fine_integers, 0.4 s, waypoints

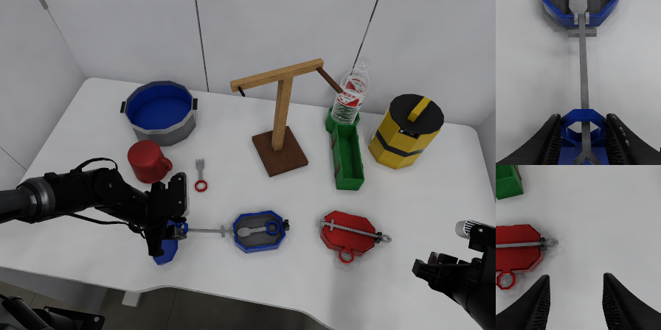R 207 -338 205, 61 -9 -79, -15 -99 0, 36. L 230 135 92, 12 -40 -91, -96 -29 0, 31. Camera 20 -46 716, 52 9 -85, 17 -98 0
20722,-33802,20494,29175,-2234,10096,3590,22997,13457,9198,22856,-16947,4986,3070

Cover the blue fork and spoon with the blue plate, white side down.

21465,-32366,19908,29899,-1472,9811,4620,22639,13948,9316,22829,-16614,5234,2014
